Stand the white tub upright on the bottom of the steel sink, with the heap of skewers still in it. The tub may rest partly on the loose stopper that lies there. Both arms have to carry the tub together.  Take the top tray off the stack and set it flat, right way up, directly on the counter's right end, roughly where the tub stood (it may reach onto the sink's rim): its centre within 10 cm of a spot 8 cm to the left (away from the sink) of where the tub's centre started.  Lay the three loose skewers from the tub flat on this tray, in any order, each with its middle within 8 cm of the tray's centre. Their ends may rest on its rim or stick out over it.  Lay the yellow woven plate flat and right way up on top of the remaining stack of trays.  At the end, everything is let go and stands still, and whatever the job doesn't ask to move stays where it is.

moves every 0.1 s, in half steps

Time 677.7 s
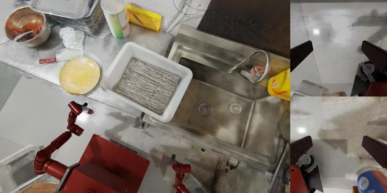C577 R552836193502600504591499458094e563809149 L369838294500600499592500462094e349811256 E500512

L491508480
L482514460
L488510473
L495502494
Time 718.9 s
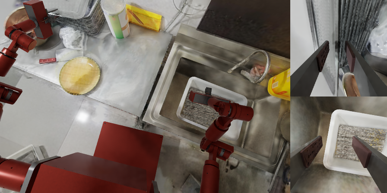C577 R577703300509592539598500478055e575688234 L372680415518554582489584447020e331655291 E500540

L500500500500500500470
L498500500500500500490
L500500500500500500494
L500498500500500500494
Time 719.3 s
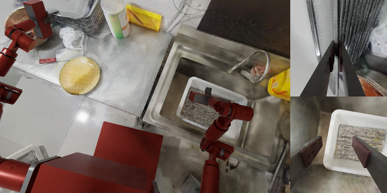C577 R577703300509592539598500478055e575688234 L372680415518554582488584448006e331655291 E500540

L502472500504500499494
L502446500508500498494
L505444478509506496494
L508448455510512498494
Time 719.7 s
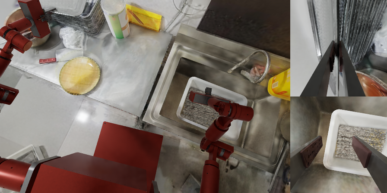C577 R577703300509592539597500478055e575688234 L374671411522550584488587452006e326654289 E500540

L511470424504520499494
L514484398502528500494
L516494392500530500494
L518498393500530500494
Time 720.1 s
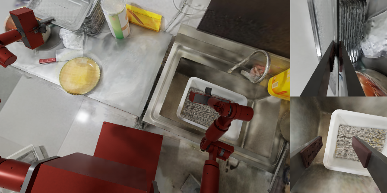C577 R576703300509592539598500478055e575688234 L378668390540548578480588456006e310651277 E500540

L532502396502532502494
L541510400500534502494e451474448
L551520408498536500494
L557526417500536498494
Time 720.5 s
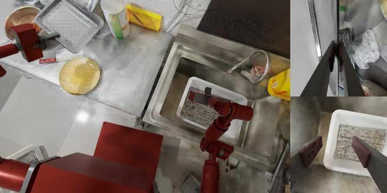C577 R576703300509592539598500478055e575688234 L387671369559548565468588464006e300646267 E500540

L563528424500536498494
L566532430500536500494
L568530431500536498494
L568530431500536498494
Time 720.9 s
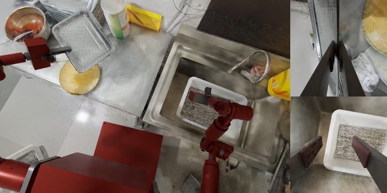C577 R576703300509592539598500478055e575688234 L402678353575548547460588475006e300647266 E500540

L576534429498534498494
L579534433500532500494
L586534437500526500494
L590534443500520500494
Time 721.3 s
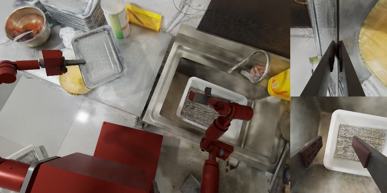C577 R576703300509592539598500478055e575688234 L419686339583548529455588483006e306655271 E500540

L593534450500514500494
L595532456500510500494
L598530463502504502494
L601532467502498502494
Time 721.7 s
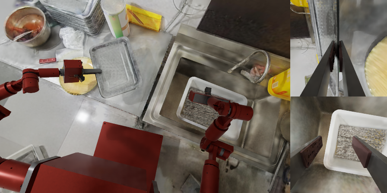C577 R576703300509592539598500478055e575688234 L440694329583549525453587484006e318667277 E500540

L602532469502496502494
L602532469
L602528471502496500494
L598528470e609584485
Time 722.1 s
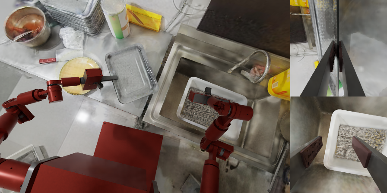C577 R576703300509592539598500478055e575688234 L461702323582551528452586483006e337683279 E500540

L569530478500498502494e584564481
L545530484
L525532492498498502494
L513532495499498504494
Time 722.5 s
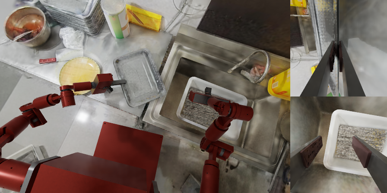C577 R576703300509592539598500478055e575688234 L470708320581552528451585482006e348692276 E500540

L504532499499500504494
L502534500499500504494
L500518500e511514487
Le508510490
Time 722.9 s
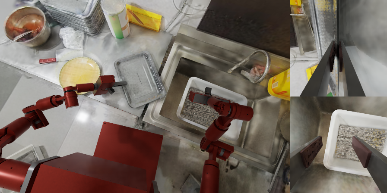C577 R576703300509592539598500478055e575688234 L470715320579555528449584481006e350695274 E500540

hold
hold
hold
R500500500500502500538 L502498500500500500518
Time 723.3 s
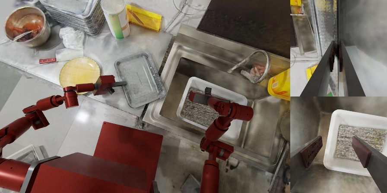C577 R576703300509592539597500478064e575688234 L470715320579555528449584481009e350695274 E500540

R500500500500502500538 L502498500500500500518
R500498500500500500521 L500500500500500500511
R500498500
L487500495496500509500
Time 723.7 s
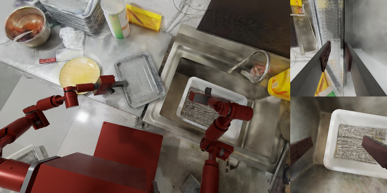C577 R576703300509592539597500477093e575688234 L470714320578556528448583481024e351694274 E500540

L471502490492500518500
L462502486491502525500
L456502486490500529500e516476527
R514506497496488499500 L472486496495504522500e526480525
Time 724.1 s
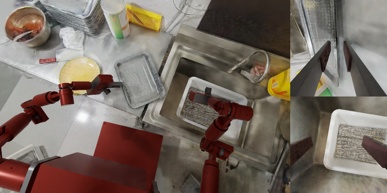C577 R577704300508592538598500479093e576688234 L462714317567570523434571477024e352688281 E500540

R527514494492476500500 L492472502497508513500
R535518492490470500500 L504464507497510507500
R539518491488466501500 L511460512498512500500
R541518493488468501500 L509460514500510500500
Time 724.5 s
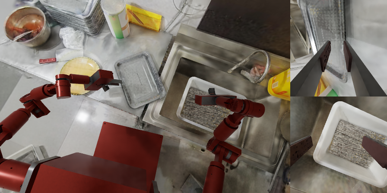C577 R584708298500595531600499504093e584686232 L463706319566573517429568481024e355681287 E500540

R541520493490468500500 L505462513500510500500e513474520
R541522491489466498500 L486466518500510498500e492478512
R541524491489466498500 L468472520500508498500
R543526492491466498500 L436480525502504498500
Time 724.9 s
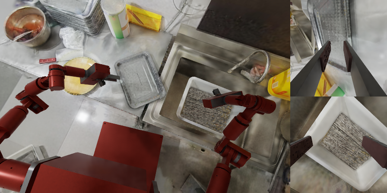C577 R593713296494597522595499530093e591683230 L459699323568572512429570487024e351676289 E500540

R545528492493466495500 L410486529501502496500
R545528492493466495500 L396490530499502496500
R543530492493466495500 L394490531499502496500
R543530490493466495500 L394490531501502494500
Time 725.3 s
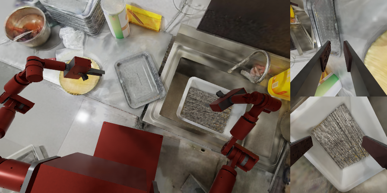C577 R602720294492599515584499555093e597680228 L437696329572569511432573490024e334672285 E500540

R545530490493466495500 L394490531
R545532492495466495500 L392494523499500496500
R543536492494466493500e504494501 L393496514501500494500
R541544491493468489500e498500500 L391500500501494494500
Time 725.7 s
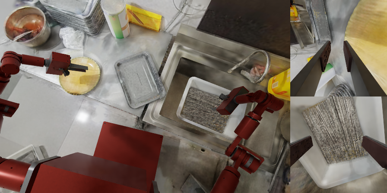C577 R612728292494600508566498575093e600679227 L414694334575565512435576490024e317669275 E500540

R539548491495468487500 L391502490501490494500e432502429
R537552491494470485500 L394508475500490492500e433506415
R535556490496472482500 L393514465500486492500
R531558493498472484500 L396516458499486494500
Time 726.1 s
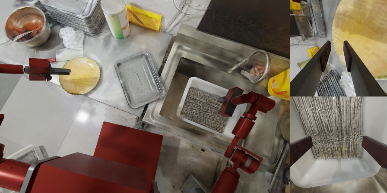C577 R619739291505600505546493588093e600681225 L391695329577560520442580486024e304670256 E500540

R531558493496474484500 L397518454499486494500
R519556496498486490500 L402514457500486492500e492546401
R510556500499496496500 L406516458499486494500e510556411
R506542499 L429510469499488494500
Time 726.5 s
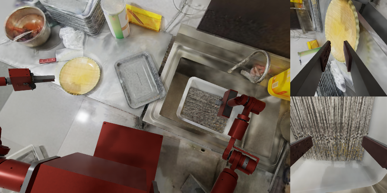C577 R623750290511599504538492592093e599684222 L372697321578556528447583482024e300677238 E500540

R502528502 L451508476499492496500
R502520502 L465506483
R502516500 L473504488500496498500
R502516500 L475502489
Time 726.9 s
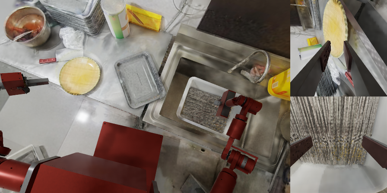C577 R624756290511599504537492592093e598685223 L363698317577555532450584479024e302681230 E500540

R500516502 L473504488502496498500
R500508502 L484502493
hold
hold
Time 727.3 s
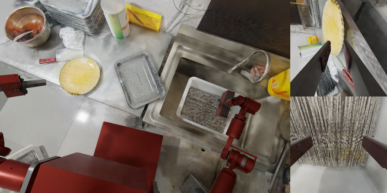C577 R624758290511599504537492592093e598686223 L360699316577554534451584479024e303682228 E500540

hold
R502512498 L513518503498502500506
R503524495 L525536509498502500506
R501532494 L532546513
R501536496498500502500 L538552516
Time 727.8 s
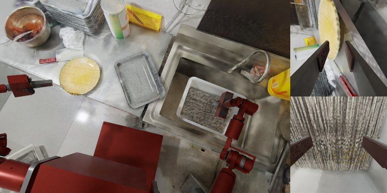C577 R625763289511599504537493592093e597686222 L365707318578554533450584478029e304684229 E500540

R502528498 L536538514e525528509
R502518498 L531522511e523524511
R502516500 L532512513
R502514500 L530508514
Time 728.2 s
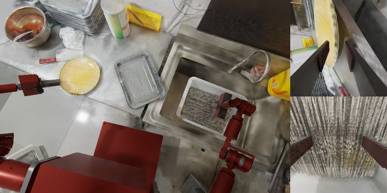C577 R625768289510599503537493593093e596687223 L372712321578554532450584478029e308688231 E500540

R500510500 L530506514
R500510502 L532506513
R500506502 L518502508
L503498503
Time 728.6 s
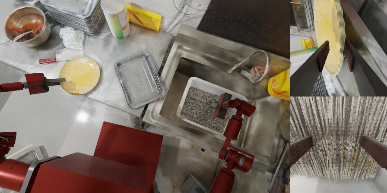C577 R625769289509599504538493592092e596686223 L378713323578554532450584479029e309689234 E500540

R500502498
hold
hold
hold
R501500498500500500492 L500500500500500500492
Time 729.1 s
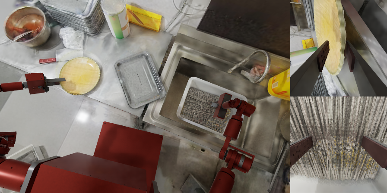C577 R625769290510599504537492592090e596687223 L378713323578554532450584479027e309689234 E500540

R501500498500500500492 L500500500500500500492
R500502498498500500483 L500500500500500500485
R500500498498500500483 L500500500500500500486
R500500498500502500483 L500500500500500500491
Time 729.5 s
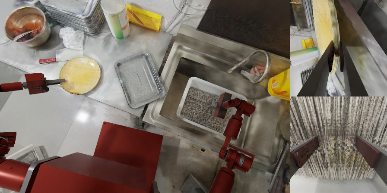C577 R625769290510599504537492593065e596686223 L378713323578554532450584479008e309689234 E500540

R500502498500500500483 L500500500500500498492
R500500498500500500483 L500500500500498498493
R499500496500500500483 L500500498500498500495
R499502496498500500483 L500500500498500500495
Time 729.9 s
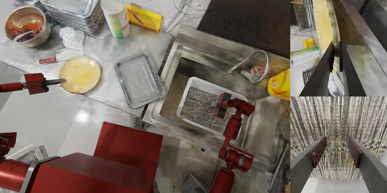C577 R625769290510599505537492593039e596687223 L378713323578553533451585480007e309690233 E500540

R500500498498500500483
R500500500500502500483
R499502496500502500484
R499500496500500500488
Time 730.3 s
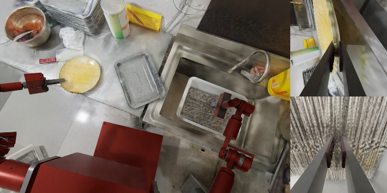C577 R625769290510599505537492593010e596687223 L378712323578553533451585480007e309690234 E500540

R500500498498500500491
R500502498498500500492
R500500500500500500495
R500500498500500500495
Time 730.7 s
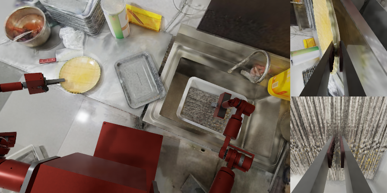C577 R625769290510599504537493593009e596686224 L378712323578553533451585480007e309690234 E500540

R498484498 L500480500502500498494
R498468498 L500462500505500493494
R496462499 L500456500504500491494
R496460499 L500452500506500492495
